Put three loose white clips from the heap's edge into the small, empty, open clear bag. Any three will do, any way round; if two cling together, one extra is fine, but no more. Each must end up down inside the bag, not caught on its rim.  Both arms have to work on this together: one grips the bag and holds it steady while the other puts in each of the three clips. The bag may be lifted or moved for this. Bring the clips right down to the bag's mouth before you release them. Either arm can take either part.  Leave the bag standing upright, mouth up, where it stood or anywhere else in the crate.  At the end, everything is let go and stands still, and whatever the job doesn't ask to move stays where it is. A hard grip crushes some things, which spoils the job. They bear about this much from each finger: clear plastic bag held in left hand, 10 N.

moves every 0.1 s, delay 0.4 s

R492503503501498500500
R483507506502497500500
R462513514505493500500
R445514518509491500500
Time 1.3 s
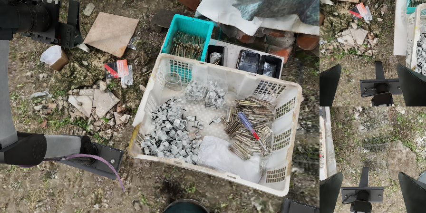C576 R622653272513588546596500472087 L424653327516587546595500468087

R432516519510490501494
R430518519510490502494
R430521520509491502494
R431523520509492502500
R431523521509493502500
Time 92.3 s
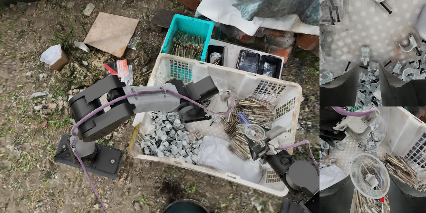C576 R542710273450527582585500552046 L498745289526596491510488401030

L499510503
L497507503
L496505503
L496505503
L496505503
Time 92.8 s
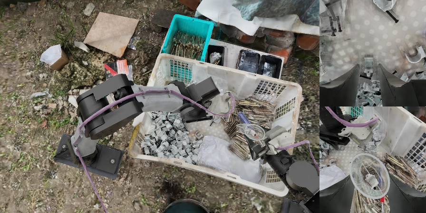C576 R542710273450527582585500552046 L500750290527596492509489401029

L496505503
L496505503
L496504503
L496504503
L496503503
L496503503
L496503503
L496503503
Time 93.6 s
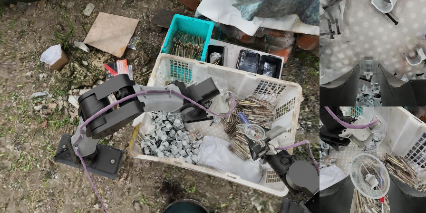C576 R542710273450527582585500552046 L500751289528596491509488401028

L496503503
L496503503
L496503503
L496503503
L496503503
L494504503501500503500
L492505503501500504500
L492505503501500504500
L493505503501499504500
L493504504501499504500
L493504504501498504500
L494503504501498503500
L494503505502498503500
L493503504501498504500
L493503504501498504500
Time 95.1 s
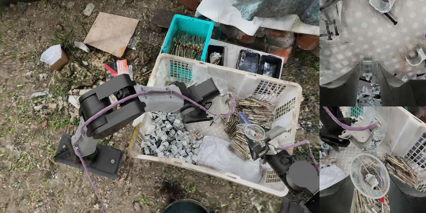C576 R542710273450527582585500552046 L500751289527596491507488401028

L494503505502498503500
L494503505502498503500
L493503504501498504500
L493503504501498504500
L494503505501498503500
L494503505502498503495
L494503505502498503495
L493503503501498504494
L493503502500498503494
L494503503500498503494
L494503502500498503494
L494503502501498503494
L494503502501498503494
L494503503501498503494
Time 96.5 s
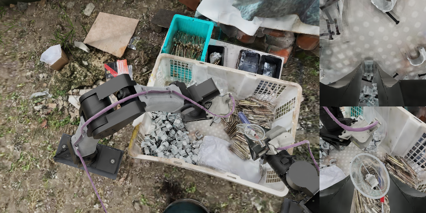C576 R542710273450527582585500552046 L500751290527596491507489401020

L494503503501499503495
L494503503501499503495
L494503503501499503495
L494503503501499503495
L495503503501499503507
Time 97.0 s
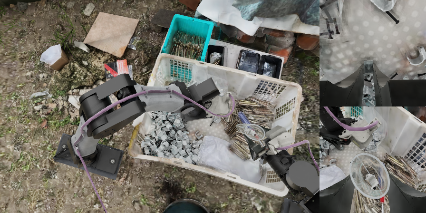C576 R542710273450527582585500552046 L499751290526596491508489401013

L495503503501499503500
L495502503501499503500
L495502503501499503500
L495503503501499503500
L495502503
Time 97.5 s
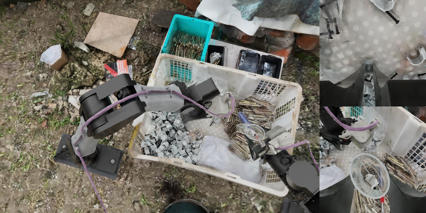C576 R542710273450527582585500552046 L499751290526596491508489401013

L495502503501499502500
L495502503501499502500
L494503503501499503500
L495503503501499503500
L495503503501499503500
L495502503501499503500
L495503503501499503500
L500495505502499500500
L504488507503499498500
L505485508504499497500
L507482509504499496500
L508479509505499495500
L510476510505499494500
L509476510505499494500
L509477508504499494500
L510478505503499494500
L510478504502499494500
L510479504502499494500
L510479504502499494500
L510479504502499494500
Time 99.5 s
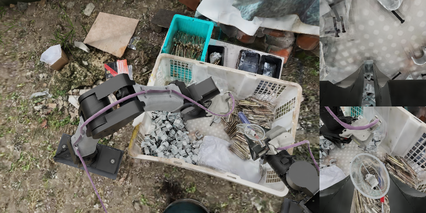C576 R542710273450527582585500552046 L499751291526596494508491401013

L510479504502499494500
L510479504502499494500
L510480502501500494500
L509486499500500496500
L505493498
L503497497
L503497497
L503497497
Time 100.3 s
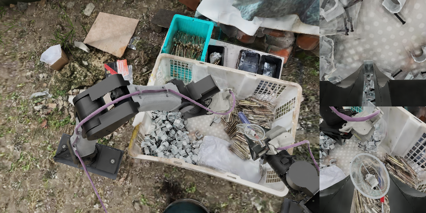C576 R542710273450527582585500552046 L501747293529596497509494401013

L503497497
L503497497
L504497497
L504497498
L505497498
L505497498
L505497498
L512486501500500495500
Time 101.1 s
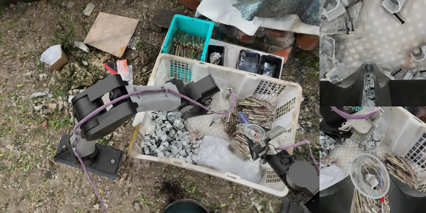C576 R542710273450527582585500552046 L500746293529596497509494401013

L520476504501500493500
L521468504501500493500
L522465504501500493500
L518459501500501495500
L516453498500501496500
L517460495496494498500
L519469494493487499500
L519477490489479501500
L518481487485474503500
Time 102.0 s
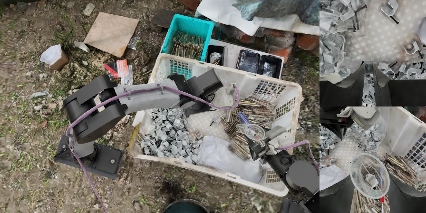C576 R542710273450527582585500552046 L503736294530595498509495401013

L520484485483470504500
L520489483482468505500
L519493482481467506500
L519493481481466506500
L520491482481466506500
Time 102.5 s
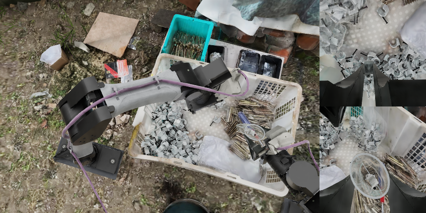C576 R542710273450527582585500552046 L506721293528596495530487406013

L520490482480466507500
L520490483480466507500
L521491482480466506500
L520491482480466507500
L520490482480466507500
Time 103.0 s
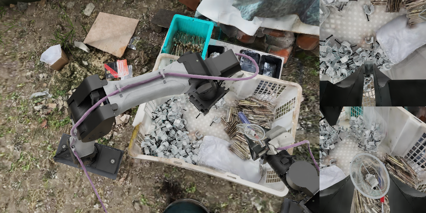C576 R542710273450527582585500552046 L511714287524596487566474430013

L521485483480466506500
L520479484480466505500
L518482483479466507500
L515485482479465509500
L516483483479465508500
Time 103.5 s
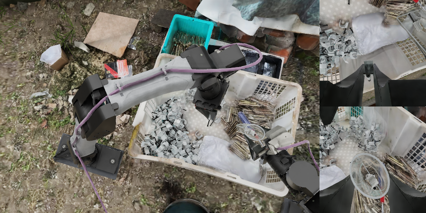C576 R542710273450527582585500552046 L516706282524594477590469469013

L517481484479465507500
L516480484479466507500
L515481485479466507500
L527484488483473506500
L537486488486480505500
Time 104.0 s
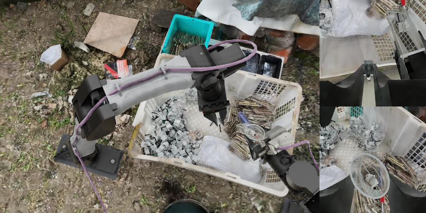C576 R542710273450527582585500552046 L520701277527591468596477516013

L547491490491488502500
L550504491493494503500
L538518490494497505500
L529524488495498504500
L519520488496499503500
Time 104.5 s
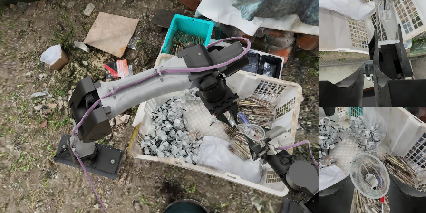C576 R542710273450527582585500552046 L529692275535586464585487551013

L515515490497500501500
L510516492497500502500
L505519493497500504500
L505519493497500504500
L505519493497501503500
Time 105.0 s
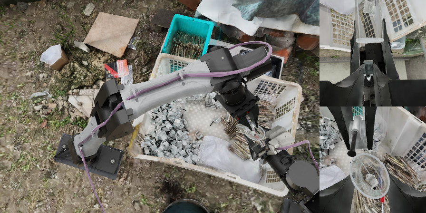C576 R542710273450527582585500552046 L540694273534586462583491555013

L504519493497501503500
L504518493497501503500
L504519493497501503500
L504519493497501503500
L504519493497501503500
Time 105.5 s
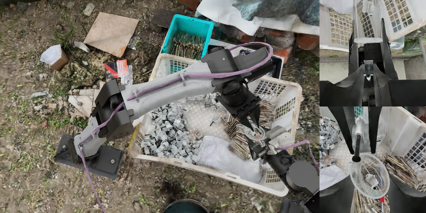C576 R542710273450527582585500552046 L541694272535586462582491556013

L503519492497501504500
L503519492497501504500
L503516493497501503500
L502512495497501502500
L502511495498501502500
L502511495498501502500
L502511495498501502500
L502511495498501502500
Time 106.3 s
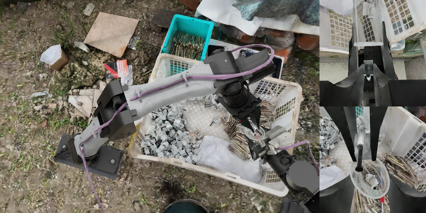C576 R542710273450527582585500552046 L541696272534586462583492556013

L502511495498501502500
L502509496
L502505497
hold
L501498499
L501498499
L501498500
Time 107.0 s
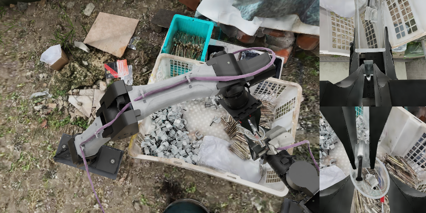C576 R542710273450527582585500552046 L542699271532586460583495555013

L501498500
L501498500
L501498499
L501498500
L501498500
hold
L503501500
L505503500
L506506501499500499500
L507507501
L506503501
L504499501
L504496501
L504495501
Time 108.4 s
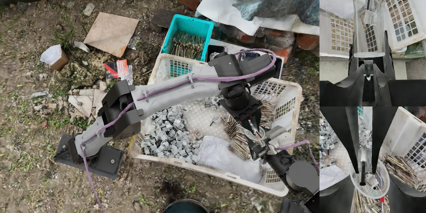C576 R542710273450527582585500552046 L542701271531586460583496555013

L504495501
L503495501
L503495501
L503495501
L503495501
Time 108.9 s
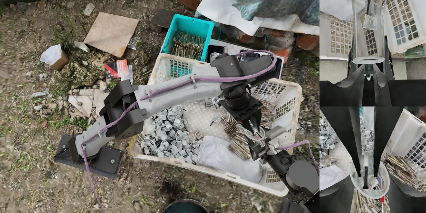C576 R542710273450527582585500552046 L543703271531586459583496555013

L503495501
L503495501
L503495501
L502497501
L501498500
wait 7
L501498500500500499514
L501498500500500499510
L500499500500500499506
hold
